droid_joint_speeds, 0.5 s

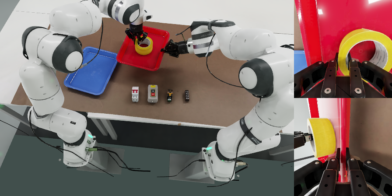R joints 10 11 14 -125 88 137 -35, 536 -33 131, 17 85 -50, -10 -49 -86, 11. L joints -15 14 -17 -101 5 116 -19, 566 135 151, 0 1 -100, -19 -98 -1, 21. Camera -235 9 988, 45 3 -89, 10 -100 2

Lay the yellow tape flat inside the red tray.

[0.00, 0.00, 0.00, 0.00, 0.00, 0.00, 0.00, 1.00, 0.00, 0.01, 0.00, 0.01, -0.01, -0.01, 0.01, 0.50]
